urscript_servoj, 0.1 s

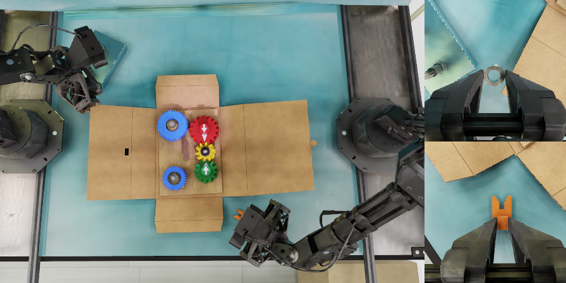R joints 47 21 22 -38 48 105, -225 -127 19, 26 39 -88, 85 -53 2, 11. L joints 25 -30 55 3 47 -7, 107 257 114, 16 -25 -95, -86 -51 -2, 24. Camera -160 -29 823, 18 0 -98, 0 -100 0
servoj([0.8168, 0.3691, 0.3902, -0.6686, 0.8391, 1.8307]) # right
rq_move(212) # right
servoj([0.4409, -0.5209, 0.9545, 0.0452, 0.8223, -0.1148]) # left
rq_move(158) # left

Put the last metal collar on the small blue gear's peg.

rq_move(255) # right
servoj([0.3065, -0.4705, 0.9123, 0.0674, 0.8096, -0.1777]) # left
rq_move(255) # left
